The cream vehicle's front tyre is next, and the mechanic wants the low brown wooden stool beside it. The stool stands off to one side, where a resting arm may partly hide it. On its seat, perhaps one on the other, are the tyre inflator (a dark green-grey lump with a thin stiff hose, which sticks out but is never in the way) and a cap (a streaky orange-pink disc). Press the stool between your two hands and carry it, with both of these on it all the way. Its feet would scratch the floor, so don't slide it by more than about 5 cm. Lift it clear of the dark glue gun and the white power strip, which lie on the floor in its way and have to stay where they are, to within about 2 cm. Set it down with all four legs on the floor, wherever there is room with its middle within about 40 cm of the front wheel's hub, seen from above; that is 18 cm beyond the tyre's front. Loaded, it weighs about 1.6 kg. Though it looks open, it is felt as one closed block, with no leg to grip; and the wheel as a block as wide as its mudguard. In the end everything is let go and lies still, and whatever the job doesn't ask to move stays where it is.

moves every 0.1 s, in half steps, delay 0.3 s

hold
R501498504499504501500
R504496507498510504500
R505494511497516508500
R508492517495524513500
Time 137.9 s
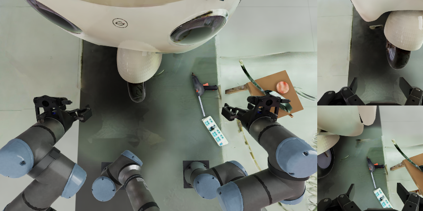C583 R578660270501587550600499498088 L424663271502587549600500497088

R511490523494530517500
R515488530492538521500
R517486536491544522500
R523486542489552527500
R527486549488558528500
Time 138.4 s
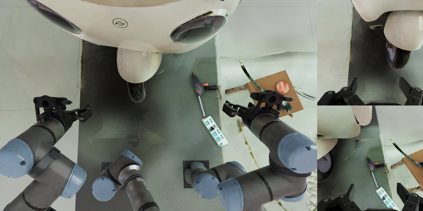C583 R579659272502587548600503491088 L424663271502587549600500497088

R532488555486566532500
R538488560486572535500
R543492566485578536500
R552494572486584538500
R559498577485588539500
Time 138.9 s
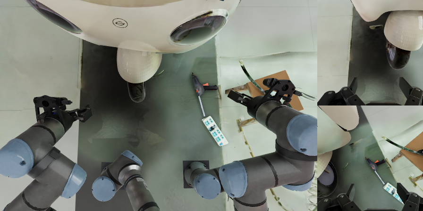C583 R582657279502590543591516462088 L424663271502587549600500497088

R567502582483594541500
R575508586482598542500
R585514587482602542500
R595520589480606543500
R606526589480610543500
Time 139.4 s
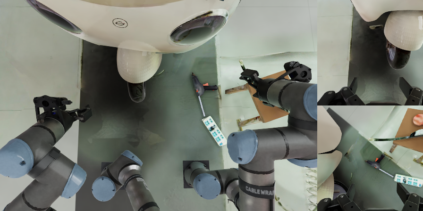C583 R589656288501593536566526430088 L424663271502587549600500497088

R615532589480614543500
R626540587479616545500
R635548584479618545500
R644556579478620543500
R652564573478622543500
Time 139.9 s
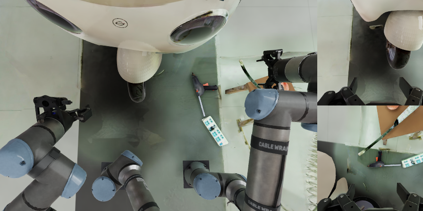C583 R604659303496596526507526404088 L424663271502587549600500497088

R662570567475622543500
R668578558475622543500
R674584550475622543500
R679590540473622542500
R682596532473620542500
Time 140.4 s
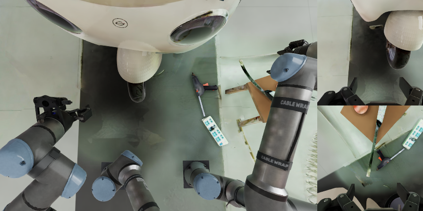C583 R623667314489597520450512414088 L424663271502587549600500497088

R685600521473618542500
R684604511472616540500
R682606501472614540500
R679608491472610540500
R675610481473606539500
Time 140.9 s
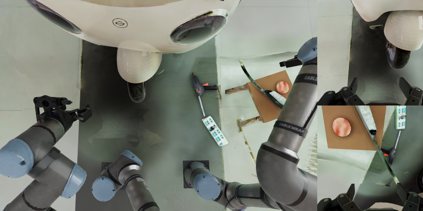C583 R652681321478596517407485467088 L424663271502587549600500497088

R668610473473602539500
R661610466474598536500
R652606460474592536500
R643604456475588535500
R633598451476582533500
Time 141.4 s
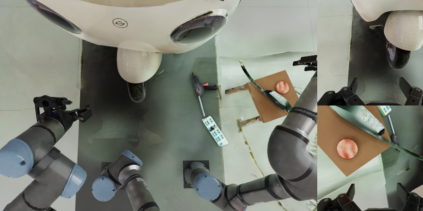C583 R678697320469593519410465524088 L424663271502587549600500497088

R623594450478576532500
R610588451479570528500
R600580452481562526500
R588572456484554524500
R575562460487546521500
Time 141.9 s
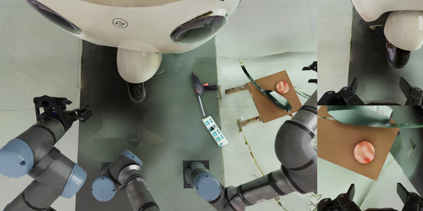C583 R699712314462590523437457565088 L424663271502587549600500497088

R560552465488538517500
R547542472491530514500
R535530478493522510500
R522520485496514507500
R513512490497508503500
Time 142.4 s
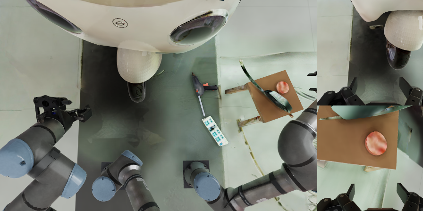C583 R711722307458587527462457582088 L424663271502587549600500497088

R506506494
R503504497
R503502497
hold
hold
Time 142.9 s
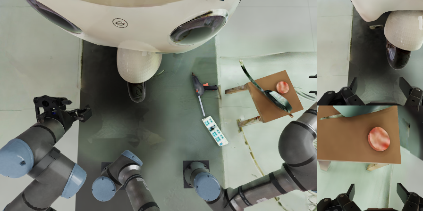C583 R714725305458586528470458586088 L424663271502587549600500497088

hold
L506502503
L521508510500504500500
L548518521500510500500
L580530532497518500500
L616542541497524500500
L650552545497528500500
L683562545497532500500
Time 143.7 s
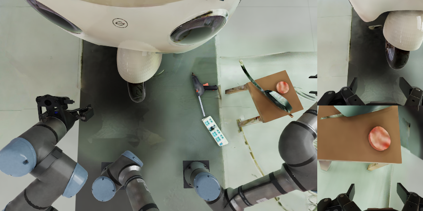C583 R715726305458586528470458586088 L426664272502587549600500495088

L710568535499536501500
L730572522500538500500
L742572505500538500500
L741570487501536499500
L731566471501534499500
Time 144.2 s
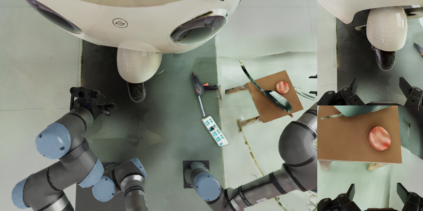C583 R715726305458586528470458586088 L449672278510588547598500480088

L708558460501530499500
L674548457501526499500
L630536463501520499500
L584524473501512499500
L550514483501506499500
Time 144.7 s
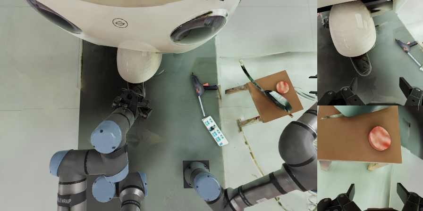C583 R715726305458586528470458586088 L483682277518587545593500462088

L524508491
L511504495
L506502497
hold
hold
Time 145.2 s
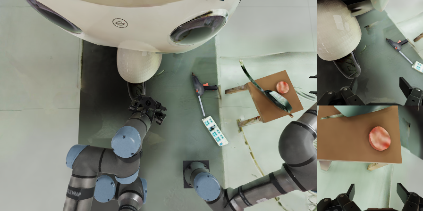C583 R715726305458586528470458586088 L496685273522587544590499457088

hold
L507500504500502500500
L525494518500508500500
L556488538500514500500
L596480561500522500500
L642480580500532500500
L690486596501540501500
L741500603501548501500
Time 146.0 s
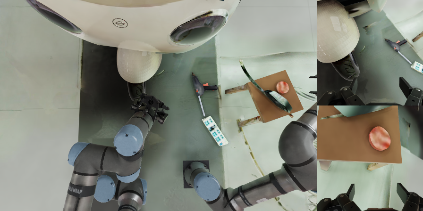C583 R715726305458586528470458586088 L498685274523587544589499455088

L699506579501538501500
L734524576500542500500
L770546564501546499500
L722542546501536499500
L765566533501542499500
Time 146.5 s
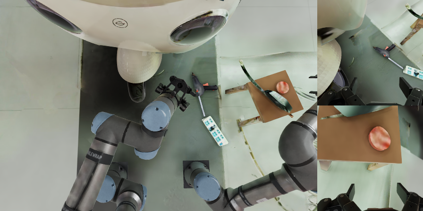C583 R715726305458586528470458586088 L526683288531587539578500438088

L698554517500532500500
L742580502500538500500
L779608481500542500500
L731592479500534500500
L757616455500538500500
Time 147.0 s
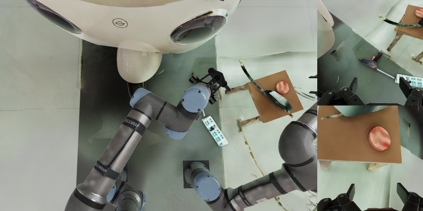C583 R715726305458586528470458586088 L561690295538587532564500424088

L688588460500528500500
L708608441501532499500
L714622424501532499500
L672600434501526499500
L669606425500526500500
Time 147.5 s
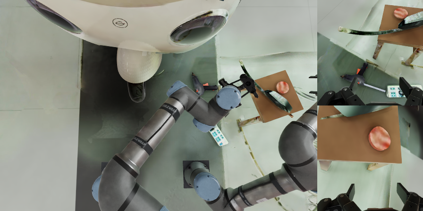C583 R715726305458586528470458586088 L597705291543587524549500413088

L646596428500524500500
L618580438500520500500
L583558454500514500500
L550536472500508500500
L526520484
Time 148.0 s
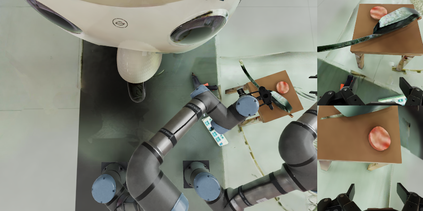C583 R715726305458586528470458586088 L623720281546587518537500407088

L513510493
L506504497
hold
hold
hold
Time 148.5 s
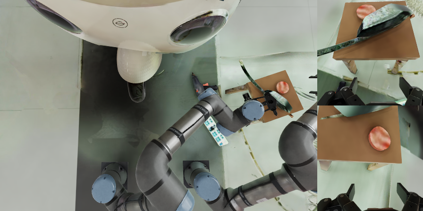C583 R715726305458586528470458586088 L631726276547587516532500405088

R496512496500502500460 L507512499500500500460
R492522491500502500460 L513522499500500500460
R489526488500502500460 L516526499500500500460
R486532485 L518532499
R485532484501500501460 L521532499500500500460
R485534484501500501460 L521534499500500500460
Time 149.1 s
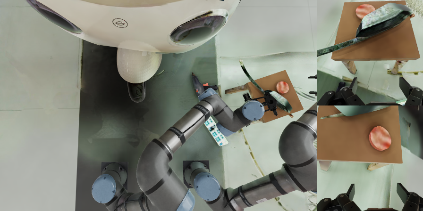C583 R714727305458586528470458586081 L632727276547587516532500405080

R485532484500500500460 L523532501500500500460
R485530484500500500460 L523530501500500500460
R486526485500500500461 L520526501500500500466
R486524485500500500476 L520524501500500500482
R489520488500500500490 L514518500500500500492
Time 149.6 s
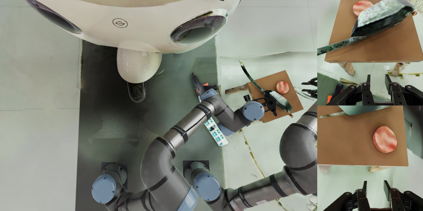C583 R712731303458586528471458586032 L635732276547587516532500405027

R489518488500500500493 L513516502500500500493
R489516491 L513514502
R489514491 L514514503
R489512491 L514514503
R489512494 L513512505
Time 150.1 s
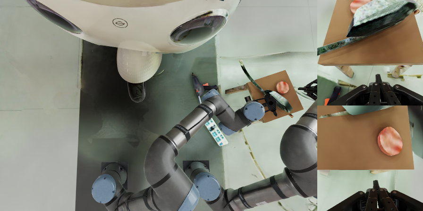C583 R710735301458586528471458586000 L638735276547587516532500405000

R489510494 L511512503
R490510495 L510510502
R490510495 L508510503
R490506495 L508508503
R490504495 L508504503
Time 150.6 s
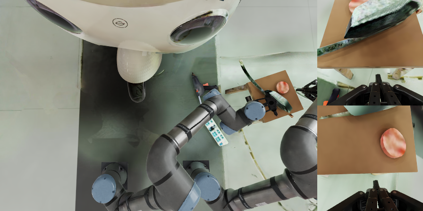C583 R709737300458586528471458586000 L640737277547587516532500405000

R492502497 L508502503
R492502497 L507502502
R492502497 L507502502
R492502497 L506502500
R492502497 L504500502
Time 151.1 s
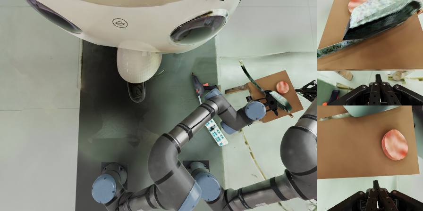C583 R707737300458586528471458586000 L641738277547587516532500405000

R493500498 L504500502
R493500498 L504498502
R493502498 L504498502
R493502498 L506498500
R493502498 L506498500
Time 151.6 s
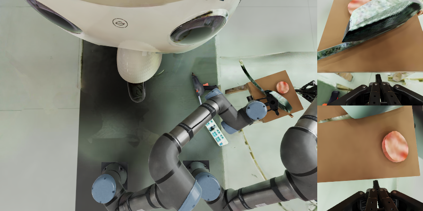C583 R706738299458586528471458586000 L642738277547587516532500405000

R492502500 L506498500
R493502498
R493502498
R493502498
R493502498
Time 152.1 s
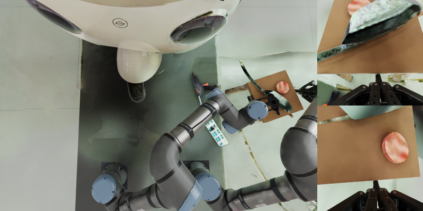C583 R706738299458586528470458586001 L643737277547587516532500405000

R493502498
R493502498
R493502498
R493502498
R493502498
R493502498
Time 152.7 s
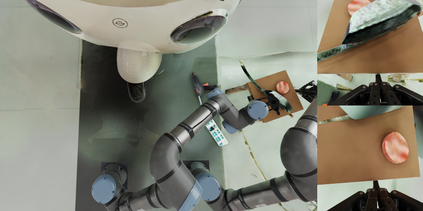C583 R706738299459586529470457585001 L643737278547587516532500405000

R493502498
R493502498
R493502498
R493498498 L503494500
R493496501 L504490502
R493492501 L504486502
R493488501 L506480500
R493482501 L507474502
R493476501 L507468502
R493468501 L506458500
R492460500 L506448500
R492456500 L506440500
R493452498 L506434500
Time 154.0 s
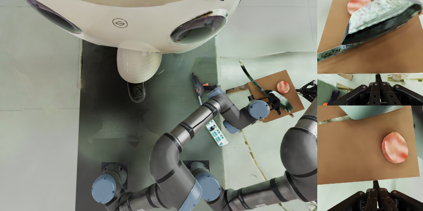C583 R706736299459586529470458586001 L643737278546587515532500405000

R493450498 L506434500
R493450498 L506432500
R493448498 L506432500
R493448498 L506432500
R493448498 L506432500
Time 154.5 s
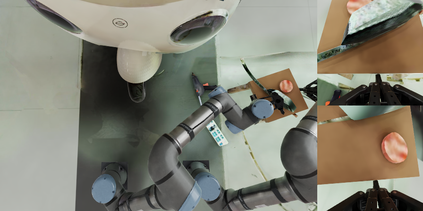C583 R706730299459586529470458586001 L643731278546588515532500405000

R493448498 L506432500
R493460498 L506444500
R493460498 L506444500
R493460498 L506444500
R493456498 L506440500
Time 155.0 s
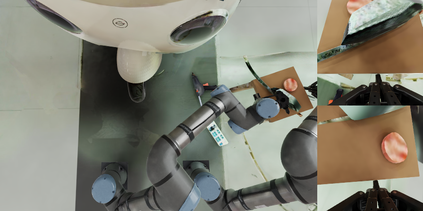C583 R706722299459586529470458586001 L643723278546588515532500405000

R493452498 L506436500
R493450498 L506434500
R493460498 L506444500
R493472498 L506456500
R493482498 L506468500
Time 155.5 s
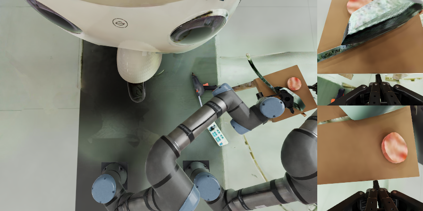C583 R706717299459586529470458586001 L643718278546588515532500405000

R493490498 L506476500
R493494498 L506480500
R493496498 L504480499
R493498498 L504482499
R493498498 L504482499
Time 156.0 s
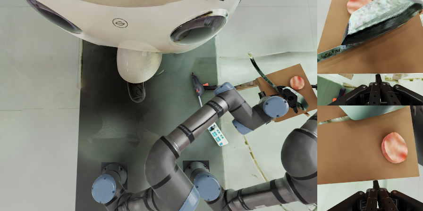C583 R706712299459586529470458586001 L643714278546588515532500405000

R493500498 L504482499
R493500498 L506482500
R493500498 L506484500
R493500498 L506484500
R493500498 L506484500
R493500498 L506484500
R493500498 L506484500
R493500498 L504484499
R493500498 L504484499
R493500498 L506484500
R483500497 L494484497
R473500495 L485484495
R461500493 L475484494
R452498493 L466484493
R448498492 L461484493
R444498490 L458484493
R444498490 L456484492
R442498489 L454484492
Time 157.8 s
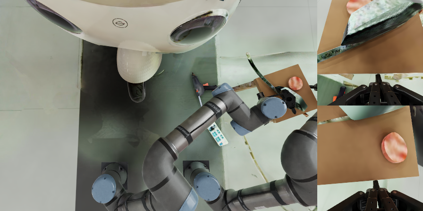C583 R703712299459587528470458586001 L640713277546588515532500405000

R451500492 L463484493
R451500492 L463484493
R451500492 L463486493
R448500492 L461486493
R445498491 L458486493
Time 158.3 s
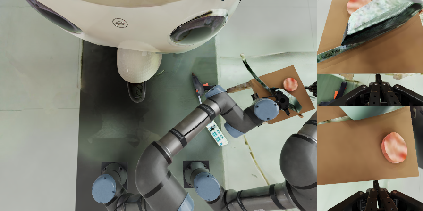C583 R696712297459587528470458586001 L633713275546588515532500405000

R444498490 L456486492
R444498490 L456486492
R442498489 L456484492
R442500489 L455484493
R454500492 L466484493
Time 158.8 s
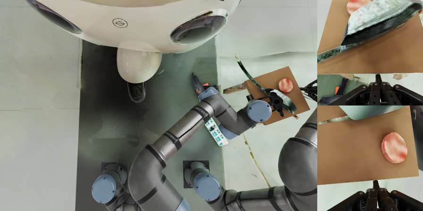C583 R690712296459587528470458586001 L627713274546588515532500405000

R454500492 L466486493
R452500493 L466486493
R448500492 L463486493
R445498491 L458486493
R444498490 L456486492
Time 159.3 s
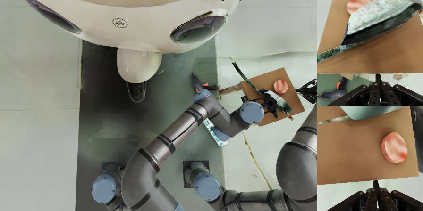C583 R683712294459587528470458586001 L620713272546588515532500405000

R441498490 L456486492
R441500490 L456486492
R441500490 L455486493
R454500492 L468486495
R454500492 L468486495
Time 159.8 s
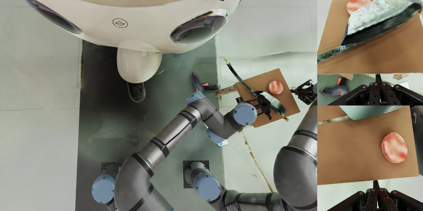C583 R676712293459587528470458586001 L614713271546588515532500405000

R452500490 L466486493
R448500492 L462486492
R444500490 L459486492
R444500490 L456488492
R442500489 L456488492
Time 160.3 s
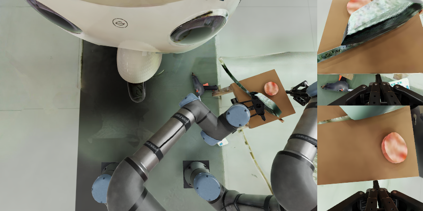C583 R671712292459587528470458586001 L608713270546588515532500405000

R442500489 L456488492
R441500490 L456488492
R441500490 L456488492
R441500490 L455488490
R441500490 L454486492
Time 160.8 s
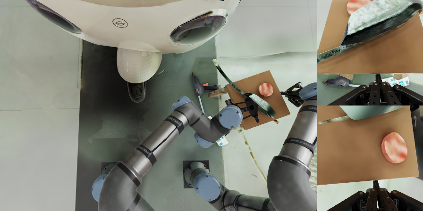C583 R663712290459587528470458586001 L600713268546588515533500405000

R439500488 L454486492
R441500487 L454488492
R442500489 L456488492
R442500489 L456488492
R442500489 L456488492
